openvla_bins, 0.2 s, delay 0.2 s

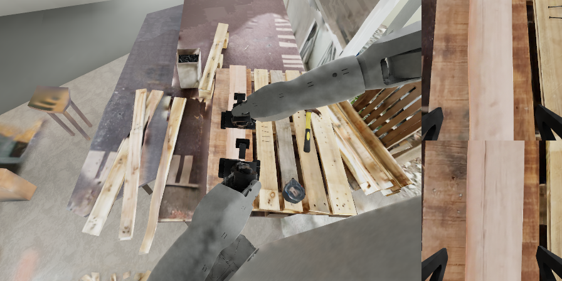R 110 -75 879, 4 4 100, 100 5 -4, 89. L 98 90 756, 5 -9 99, 100 8 -4, 90. Base. Head -42 60. Camera 913, 0 -50 -87

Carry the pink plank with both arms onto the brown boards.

128 125 123 129 128 128 255 128 128 128 128 128 128 255 128 128 128 128 128
